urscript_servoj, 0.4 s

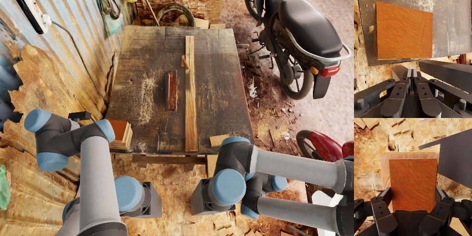R joints -292 -19 150 -209 -94 72, 36 -414 -241, 2 21 -98, 6 98 21, 70. L joints -159 -117 141 -111 -113 29, 223 313 164, 10 -38 -92, -16 -92 37, 1. Camera -100 9 947, 47 -3 -88, -5 -100 1
servoj([-5.1001, -0.3360, 2.6181, -3.6496, -1.6365, 1.2560]) # right
rq_move(45) # right
servoj([-2.7812, -2.0482, 2.4653, -1.9383, -1.9769, 0.5090]) # left
rq_move(251) # left

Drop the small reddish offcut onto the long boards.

servoj([-5.1012, -0.3326, 2.6194, -3.6593, -1.6362, 1.2547]) # right
rq_move(1) # right
rq_move(255) # left
